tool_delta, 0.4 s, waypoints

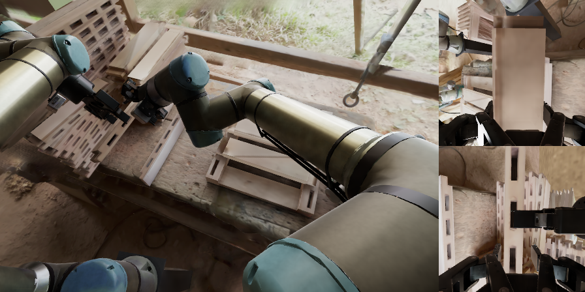R -298 477 439, -73 62 30, -57 -79 23, 50. L -336 493 396, 57 79 -24, -73 62 30, 74. Camera 763, -6 86 51, 100 7 0

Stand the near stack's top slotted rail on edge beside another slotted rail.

R500499509500500501450 L500501500500500500460
